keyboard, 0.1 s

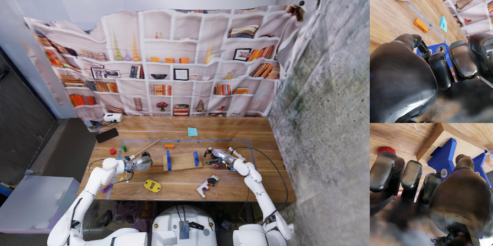R 171 1172 605, -84 53 -10, 11 -1 -99, 41, tips 41 -142 240, 42 -194 239, 36 -146 143, 59 -145 137, 72 -151 119. L -233 1103 578, -6 55 83, 100 0 7, 0, tips -34 172 214, -38 179 217, -21 159 126, 2 160 127, 18 171 111. Camera 1289, 1 78 62, 100 -2 0

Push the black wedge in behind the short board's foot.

R> d3 f2 s10 l4
